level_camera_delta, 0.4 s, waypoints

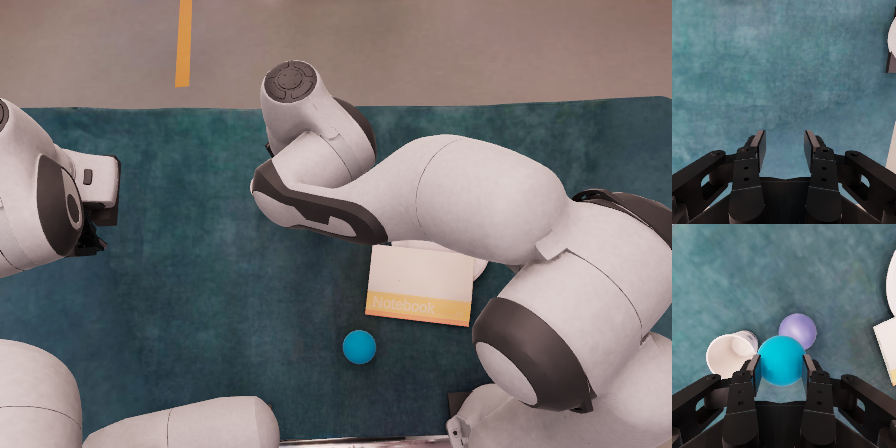R -61 984 410, -1 100 0, 82 0 -58, 35. L -366 857 273, 0 100 -3, 6 -3 -100, 36. Camera 1151, 0 95 31, 100 0 0

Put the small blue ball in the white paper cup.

R438514517500486500465 L500500500
